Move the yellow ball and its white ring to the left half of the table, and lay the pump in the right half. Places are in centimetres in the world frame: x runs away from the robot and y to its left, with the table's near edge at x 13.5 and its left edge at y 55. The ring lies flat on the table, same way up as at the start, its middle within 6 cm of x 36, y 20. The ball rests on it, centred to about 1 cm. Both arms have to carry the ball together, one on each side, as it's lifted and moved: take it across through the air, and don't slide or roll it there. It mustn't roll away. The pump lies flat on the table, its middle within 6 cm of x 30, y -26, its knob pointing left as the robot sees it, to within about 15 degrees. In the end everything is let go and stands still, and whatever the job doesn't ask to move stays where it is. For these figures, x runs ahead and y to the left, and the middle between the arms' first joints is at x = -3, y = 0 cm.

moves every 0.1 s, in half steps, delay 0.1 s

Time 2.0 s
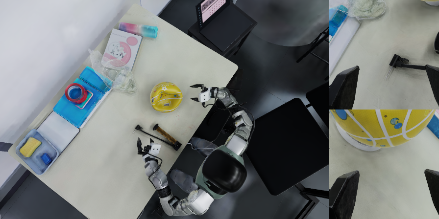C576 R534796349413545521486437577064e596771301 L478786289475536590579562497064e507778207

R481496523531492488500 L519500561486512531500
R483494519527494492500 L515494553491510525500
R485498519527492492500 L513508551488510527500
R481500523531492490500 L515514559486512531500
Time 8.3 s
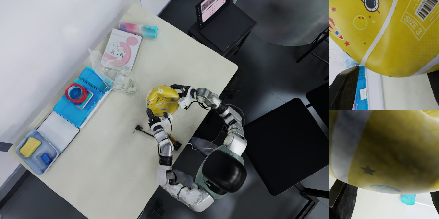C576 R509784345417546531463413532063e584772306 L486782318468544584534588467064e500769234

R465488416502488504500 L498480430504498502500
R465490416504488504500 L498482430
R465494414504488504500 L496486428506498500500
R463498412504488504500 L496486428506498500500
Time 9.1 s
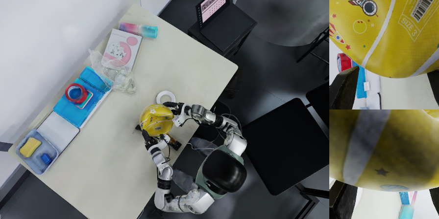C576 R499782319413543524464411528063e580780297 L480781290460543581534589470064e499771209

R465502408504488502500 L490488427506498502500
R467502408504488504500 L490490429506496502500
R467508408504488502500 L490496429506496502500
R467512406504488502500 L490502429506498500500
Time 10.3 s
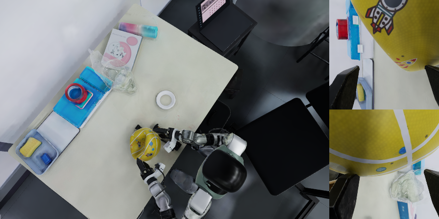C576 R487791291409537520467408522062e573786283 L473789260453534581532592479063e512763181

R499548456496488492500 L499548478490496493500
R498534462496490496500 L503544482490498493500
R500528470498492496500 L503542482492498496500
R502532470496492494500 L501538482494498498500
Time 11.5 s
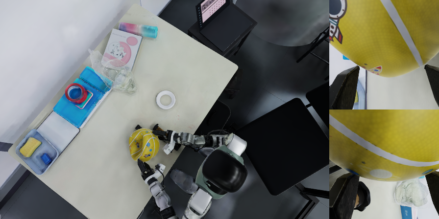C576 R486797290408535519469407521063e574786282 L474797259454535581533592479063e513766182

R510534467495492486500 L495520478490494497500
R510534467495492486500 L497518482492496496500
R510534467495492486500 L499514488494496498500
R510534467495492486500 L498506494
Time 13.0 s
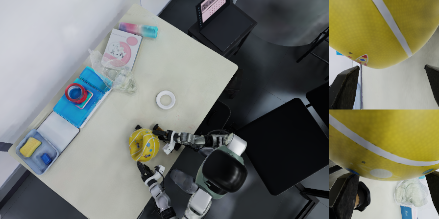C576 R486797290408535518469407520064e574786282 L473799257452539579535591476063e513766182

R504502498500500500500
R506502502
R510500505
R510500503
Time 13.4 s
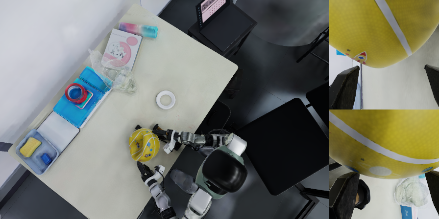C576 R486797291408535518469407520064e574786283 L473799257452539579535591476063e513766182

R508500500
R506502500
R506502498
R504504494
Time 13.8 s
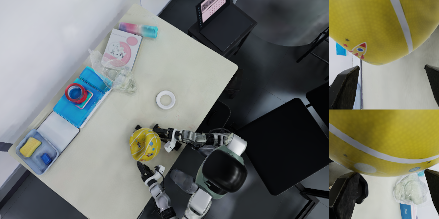C576 R487796292408535518469407520064e575786283 L473799257452539579535591476063e513766182

R502504492
R502504492
R502504492
R502504494
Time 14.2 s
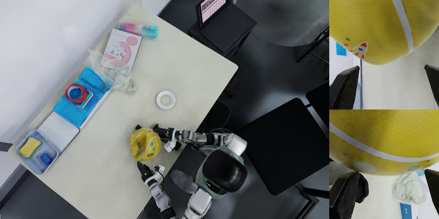C576 R488797292408535518469407521064e575786283 L473799257452539579535591476063e513766182

R500502494
hold
hold
hold
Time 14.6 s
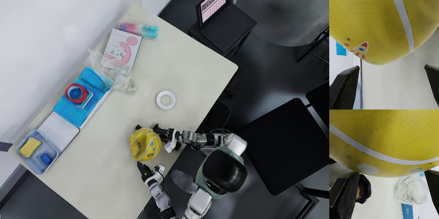C576 R488797291408535518468407521064e576786283 L473799257452539579535591477063e513766182

hold
R504500506496498496500 L496498496496500494500
R505500512495498490500 L493498490495500490500
R509500523487496481495 L489498483489500477495
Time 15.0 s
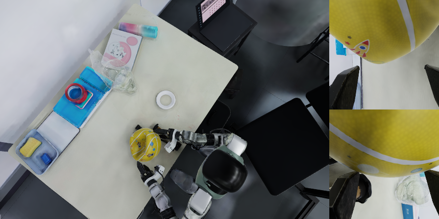C576 R488797292409538517465409521064e575786284 L472799256452541578536590474063e512765181

R510500531481496475495 L487498481488500467495
R506500528478496471500 L485498485484498461500
R503502522474496468500 L486500491482498457500
R501504518474496466500 L488502495480498457500
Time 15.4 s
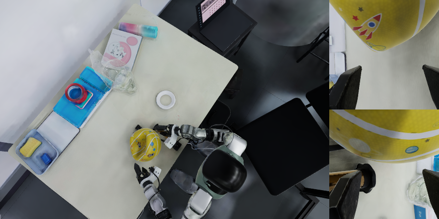C576 R489797295416554508451418529059e572784289 L470798254463557574552578466059e508761182

R501510520474496462500 L488506493479496455500
R501512520474496462500 L490510493479496455500
R501512518472496462500 L494512494479496455500
R501512516472498464500 L494514496479496455500
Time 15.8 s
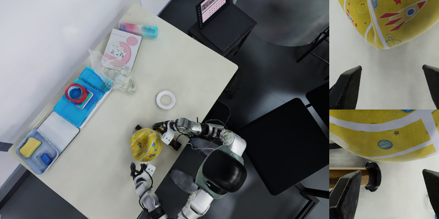C576 R489798297430571496433436537059e564780294 L467797255477572565569559458059e502760187

R501510516472498464500 L498514498479496453500
R499510514472498464500 L498514498477496453500
R499510514472498464500 L498514498477496453500
R499508512474496464500 L500514498479496455500
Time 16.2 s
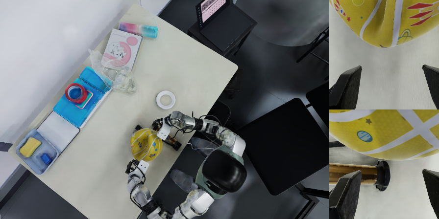C576 R488800298447583482420457543059e556775298 L465798256497583555581535453059e496759196

R499508510474496464500 L500514498478494457500
R497506510474496466500e452442525 L500510496484496467500
R498506508472498466500e451436519 L500506496487498475500
R500506506478498473500 L500504496493500488500
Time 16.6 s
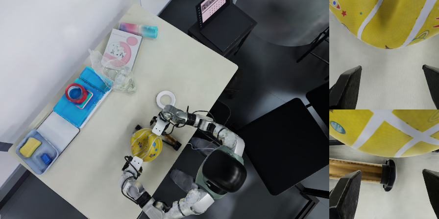C576 R488801299465589470412481543059e548768301 L464800256513588546587513452059e492759203

R500506502483500481500 L500498502498500494500
R500500502490500491500
R496494504 L500494504e496488500
R494488504 L498494504e496488500
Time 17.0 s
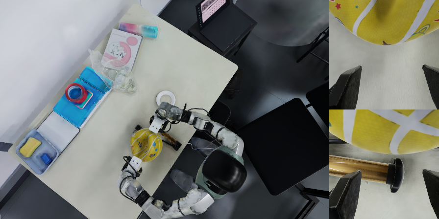C576 R488804299474590464410492544059e544762302 L464801256515588545587510452059e491759205

R492486504 L500494506
R492486504 L500498504
R494488504 L498496502
R496494502 L498496502
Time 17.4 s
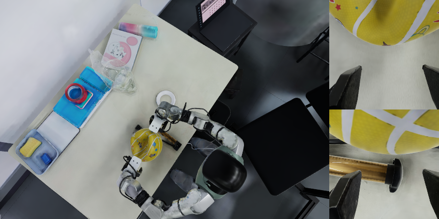C576 R488803299474589463410492544059e544762302 L464800256516588545587509452059e491758205

R498496502
hold
hold
hold
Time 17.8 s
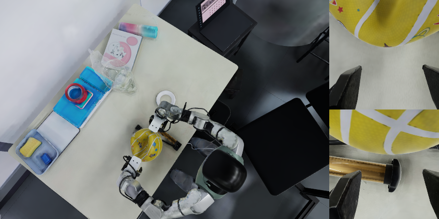C576 R487802299473589463411491544059e544762302 L464800256516588546587509452059e491757205

R498502494500502504500 L506502508500500504500
R497506486500502506500 L511504517500502506500
R494512474501502510500 L518508527501504510500
R492516467501504512500 L522512529499504512500
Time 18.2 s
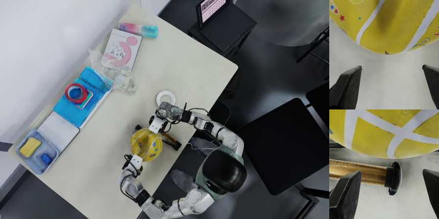C576 R487803297470588462411489545059e545764301 L465800259513587547587513451059e491758205

R488510465504502508500 L522510531500504508500
R486504471 L520506529
R487504477e492494498 L519506525
R487502475e492492500 L520502527
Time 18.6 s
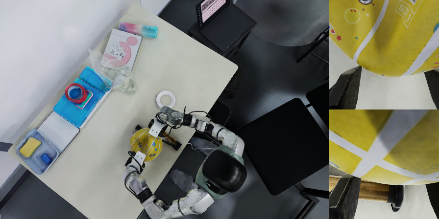C576 R485804294466587465413485548059e546766300 L467801262509589545587515452059e491759205

R494504474 L519500525
R495504476 L519498523504508498500
R497492478498494500500 L519488523504508498500
R499482480498494500500 L517476521504508500500
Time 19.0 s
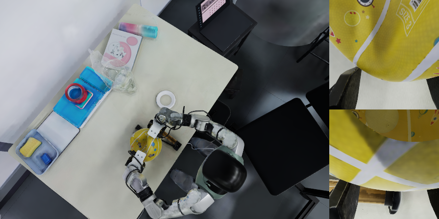C576 R484804294466588467414485549059e545765301 L467802262508589544588515454059e491759206

R499462480498494500500 L519456523506510498500
R495446480498492502500 L515440523508510500500
R493446480498494504500e495474516 L515440523508510498500
R495456480498494504500e497474516 L515450521508508498500e490472501
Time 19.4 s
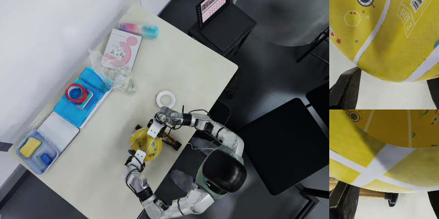C576 R485797294466588467414485549059e545763302 L467795263507590544587515454059e490756206

R497476476496492502500 L517468521506510498500e494480502
R496492474496492502500 L517484517504508498500
R497498480496494502500 L517494521506508498500
R495496480496494502500 L515492523508510498500
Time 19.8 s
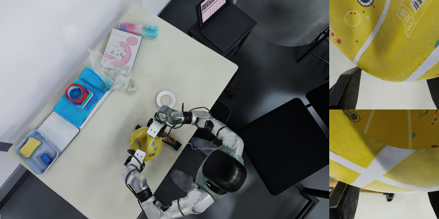C576 R485794294466588467414486548059e545760304 L468792263508590543587515454059e490753205

R495496480498494502500 L515490521508510498500
R495496480498494502500 L515490521508510498500
R495496480498494502500 L515490521508510498500
R495496480498492504500 L515490521508510498500
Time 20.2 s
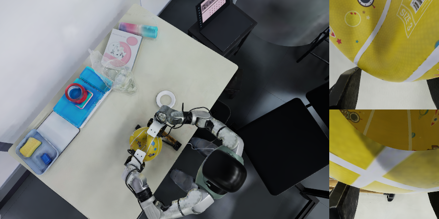C576 R485794294467588467414486549059e545761304 L468792263508590543587515454059e490753205

R493496480502492506500 L515490521508510502500
R493496480504492506500 L513490521510510505500
R493494478509494513500 L513488519513510513500
R493494478513494517500 L513486519515510519500
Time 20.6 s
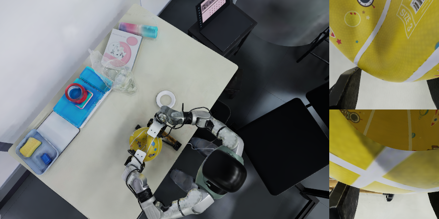C576 R485794293465588469414483548059e546761304 L468792262506589544587518454059e490754203

R493492478519496523500 L511484519519510525500
R491492479520496527500e520514507 L509480521522510529500
R491490477522498531500e522516505 L509478521524512533500
R491490475522496531500 L509476521524512533500
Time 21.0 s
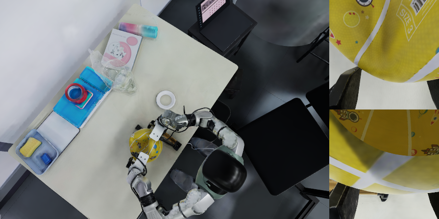C576 R484793292453586480418465545059e549764305 L468793261492586550583533455059e493754198

R491494475520498529500 L507476520524512535500
R491492479522498531500 L507474524526512536500
R491492479522500531500 L507472524526512536500
R493492482524500531500 L508472527528514536500
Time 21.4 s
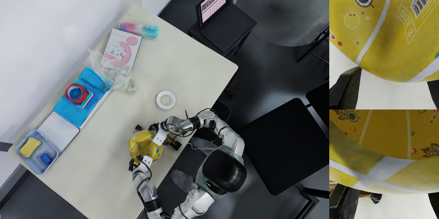C576 R484793290440579491425448542059e553767305 L468793259477579556576551459059e496754192

R491494481522498531500 L509472525528514538500
R493494480520496533500 L509472525528514538500
R493494480518496533500 L509472525528514538500
R493492480518496535500 L509470525528514538500
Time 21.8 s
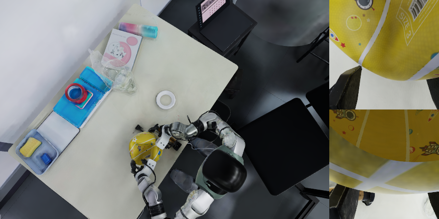C576 R484793290427568501436432535059e557771304 L468793258464568564564568464059e500755187

R493492480520496535500 L509470523528514538500
R493490478520496535500 L509470521528512536500
R493490478520496533500 L509472521526512536500
R495492476518494533500 L509472519526512538500
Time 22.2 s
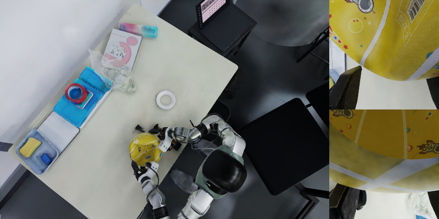C576 R483792289416554509450418527059e562775301 L468793257454554571550581470059e504756183

R495494476518494533500 L511474519526512538500
R498498474518494533500 L513480517526512536500
R498504474518494533500 L513488515526512534500
R500510474518494531500 L515496513524512533500
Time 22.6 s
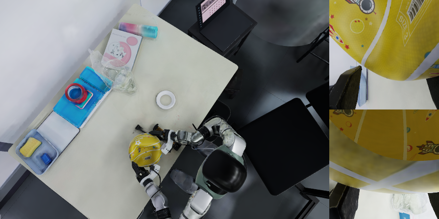C576 R483792288408536515467407518059e566778299 L467792256446536576532592479059e507758182

R500518474516494527500 L517506513522512529500
R500520474513494523500 L517510513519510523500
R499516476507494514500 L519506513513510515500
R499516478504494508500 L519506513510510509500
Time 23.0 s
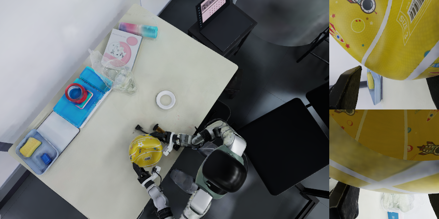C576 R483796288404523518479403510059e568781296 L467796256443522579518597486059e509762182

R499514478502494506500 L519506515508510504500
R501518478502494504500 L521510515508508502500
R501516478500494504500 L521508517508508502500
R501518478498494502500 L519508517508508502500
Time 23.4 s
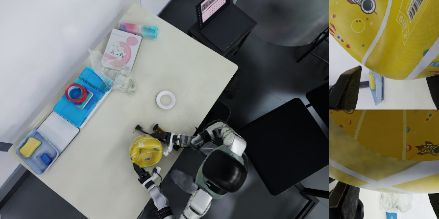C576 R483798288404520518481402508059e569781295 L467798255442521579516598486059e509764183

R501514476498494502500 L519504517506510500500
R501512476498494502500 L519500515506510500500
R503514478498494500500 L521502515504508498500
R503514478496494498500 L521502515504508498500
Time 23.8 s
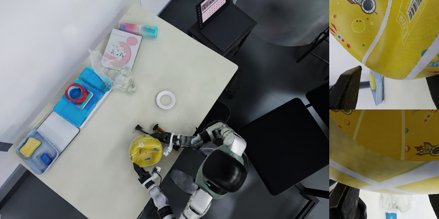C576 R482799288403518518483402507059e569781294 L467799256443519580515598487059e510765184

R503512478496494498500 L521500515504508498500
R503512478496494496500 L521500515504508498500
R503512478496494496500 L521500515504508498500
R503512478496494496500 L521500515504508498500
R503510478496494498500 L521500515504508498500
R503510478496494498500 L521500513504508498500
R503510478496494496500 L521500513506508496500
R503510480496496498500 L519500513504508498500
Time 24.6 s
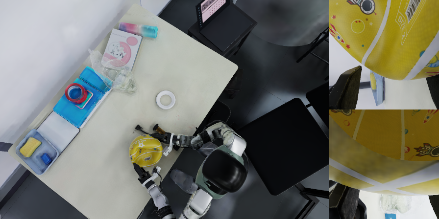C576 R482799288403518518483402507059e569781294 L467799256443519580514598487059e510765184

R503508482 L517500511504506498500
R503506486498496498500 L512500507502504498500
R504504492498498498500 L508500502500502498500
R510502501 L502500492
R516498509500500500500 L497498484498500498500
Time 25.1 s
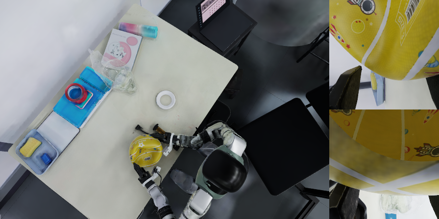C576 R482799288403519518482402508059e570781295 L467799256443518580514598487059e510764183

R529492524496502502500 L490490467500498498500
R540486538494506502500 L481484451502494496500
R545480555484512503491 L481464453509494488500
R543478561476516505491 L482448463515494481500
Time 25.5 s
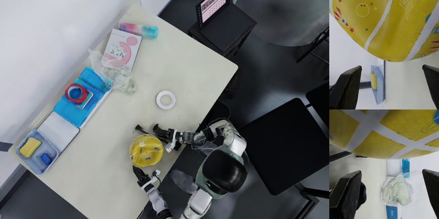C576 R488797295404519520482402511056e575780298 L465796250444519581517598489059e510760181

R528484544478512505495 L487454479513494485500
R522488543476516505500 L491444487519494481500
R522492543472520504500 L493434488521494475500
R520498537476518503500 L493444488517494479500
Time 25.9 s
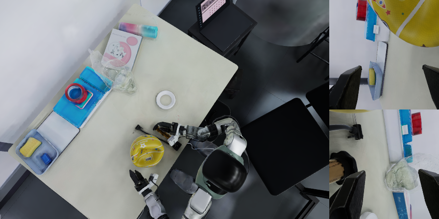C576 R492795303406521526486405527051e580778299 L464786247444517581528596499059e509752178

R518502539474520502500 L492438502521494477500
R516508541470522502500 L492432508524492473500
R519510549464526502500 L493424522526492467500
R519512551462528502500 L496424536530492466500
